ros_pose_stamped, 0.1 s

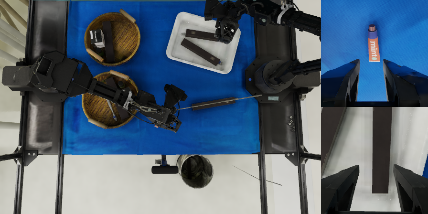R 186 -226 95, 5 24 -97, 99 -16 1, 38. L -174 9 55, 1 3 -100, -49 -87 -3, 25. Camera -235 11 958, 12 -1 -99, 0 -100 1
right_pose: {position: {x: 0.1863, y: -0.2259, z: 0.0947}, orientation: {x: -0.756, y: -0.642, z: -0.098, w: 0.077}}
right_gripper: {position: 0.0381}
left_pose: {position: {x: -0.1739, y: 0.0086, z: 0.0548}, orientation: {x: -0.967, y: 0.253, z: -0.001, w: 0.014}}
left_gripper: {position: 0.0253}

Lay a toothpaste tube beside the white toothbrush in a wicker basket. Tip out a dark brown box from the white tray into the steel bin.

right_pose: {position: {x: 0.1940, y: -0.2277, z: 0.0810}, orientation: {x: -0.754, y: -0.645, z: -0.093, w: 0.080}}
right_gripper: {position: 0.0387}
left_pose: {position: {x: -0.1726, y: 0.0041, z: 0.0526}, orientation: {x: -0.965, y: 0.262, z: -0.001, w: 0.001}}
left_gripper: {position: 0.0259}
